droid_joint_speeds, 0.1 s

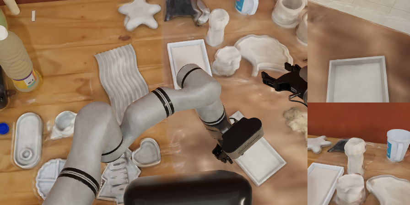R joints 3 104 -61 -115 -124 -77 159, 427 -315 122, 78 24 -57, 29 -96 -1, 63. L joints -97 -119 119 39 92 75 -87, 247 -182 29, -21 -37 -91, -49 84 -23, 29. Camera -27 60 990, 42 -5 -91, -11 -99 0

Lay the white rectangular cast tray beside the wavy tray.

[0.00, 0.00, 0.00, 0.00, 0.00, 0.00, 0.00, 0.00, 0.02, -0.03, 0.01, -0.03, 0.01, -0.02, 0.03, 0.55]
